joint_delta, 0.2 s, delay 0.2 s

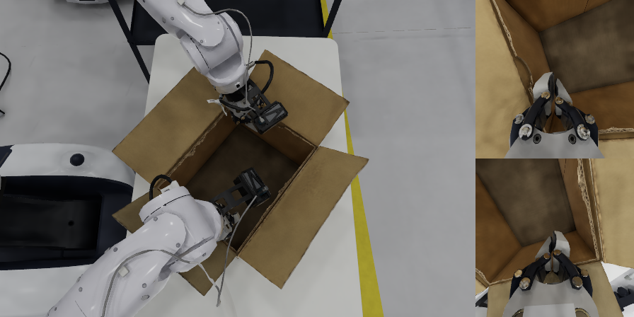R joints -32 -68 44 -87 -50 11 77, 463 -95 142, 25 21 -94, 49 -87 -7, 0. L joints 0 -55 1 -73 33 -13 -38, 541 121 137, 38 -34 -86, -83 -53 -16, 0. Camera 482 -195 813, 1 33 -94, 100 -4 0

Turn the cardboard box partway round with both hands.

R429527493387524715494500 L480407521658578375621500
